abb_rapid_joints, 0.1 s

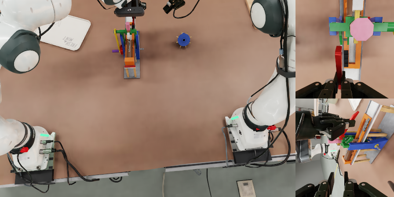R joints 28 24 -17 -101 64 86 -42, 485 -167 300, -47 77 -42, 23 -35 -91, 23. L joints -44 36 -3 -79 9 122 133, 536 -15 218, 15 -3 -99, 7 100 -2, 8. Camera -210 -24 1088, 33 -2 -94, -9 -100 -1
T_ROB_R: MoveAbsJ [27.6,23.7,-17.0,-101.1,63.9,86.0,-42.0], vmax, fine, tool0;
T_ROB_R: g_MoveTo 23.3;
T_ROB_L: MoveAbsJ [-44.1,36.0,-3.3,-79.0,8.8,122.2,132.8], vmax, fine, tool0;
T_ROB_L: g_MoveTo 8.4;

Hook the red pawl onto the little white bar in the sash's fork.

T_ROB_R: g_MoveTo 22.7;
T_ROB_L: MoveAbsJ [-44.7,35.2,-2.6,-80.7,10.5,123.1,132.0], vmax, fine, tool0;
T_ROB_L: g_MoveTo 0.4;
